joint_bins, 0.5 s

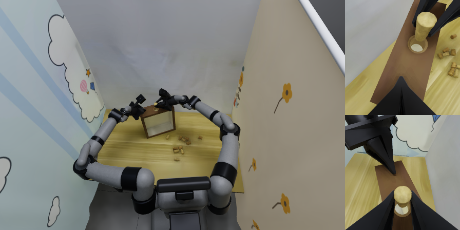R joints -75 20 -74 -64 65 -1 -47, 549 108 311, 8 91 -41, 100 -8 1, 21. L joints -57 65 -49 -103 54 31 -34, 531 188 281, 44 -57 -70, -81 -59 -2, 0. Camera -145 33 1277, 54 -2 -84, -6 -100 -2

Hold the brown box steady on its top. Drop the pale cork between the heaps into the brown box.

135 125 127 132 123 123 130 46 128 128 128 128 128 128 128 0
